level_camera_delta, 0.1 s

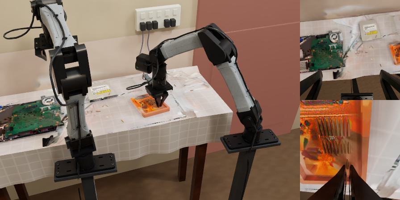R 38 795 1081, 1 100 -1, 90 0 45, 9. L -326 521 1003, -8 90 43, 98 -1 21, 98. Camera 819, 0 58 81, 100 0 0

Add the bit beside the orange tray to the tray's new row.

R496473504504500507499 L514519513498497495458
